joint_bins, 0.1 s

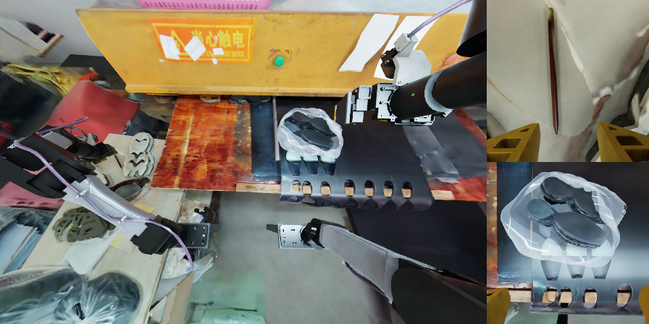R joints -13 77 98 -83 -6 -10, 276 -276 455, 48 0 -88, -1 -100 -1, 93. L joints 55 152 120 -39 6 14, 348 684 86, 28 20 -94, 63 -78 2, 38. Camera 48 0 704, 40 0 -92, 1 -100 0

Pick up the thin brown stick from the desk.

128 128 128 128 128 128 255 128 128 129 128 128 128 101
